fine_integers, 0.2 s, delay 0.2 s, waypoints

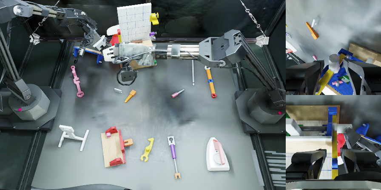R 222 108 142, 68 14 -72, -21 98 -1, 25. L 220 142 92, -37 -58 -72, 81 18 -56, 35. Camera -428 0 810, 54 2 -84, 2 -100 -1
22165,10793,14235,-2618,23629,872,2529,22049,14202,9165,16270,23958,-11626,3515

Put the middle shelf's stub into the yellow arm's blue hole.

17115,8063,19120,-218,24980,1695,2558,24880,20107,13373,12458,25625,-13081,3560
